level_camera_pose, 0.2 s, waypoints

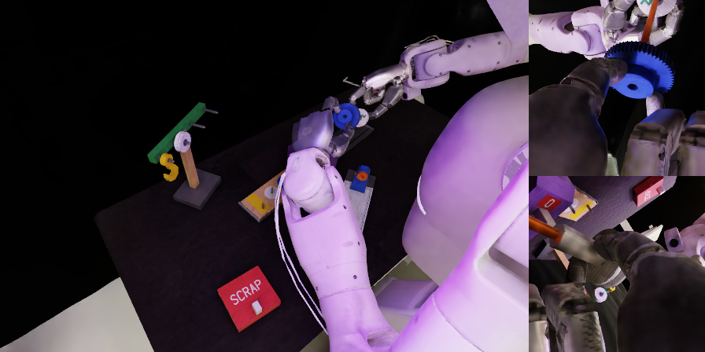R 261 508 665, -37 77 -52, 80 -1 -60, 14, tips -52 -84 193, -47 -103 193, -28 -77 100, -9 -79 93, 10 -87 83. L 176 433 556, 60 39 70, -55 -43 72, 30, tips -49 77 196, -49 117 198, -23 75 103, -3 77 97, 16 85 87. Camera 703, 0 75 66, 100 1 0
R565627416463577448580499440014t500500500i500500500m500500500r500500500l500500500 L544608389560539570445457572030t500500500i500500500m500500500r500500500l500500500

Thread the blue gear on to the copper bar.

R565627416463577448580499440000 L544609390560539570445457572000
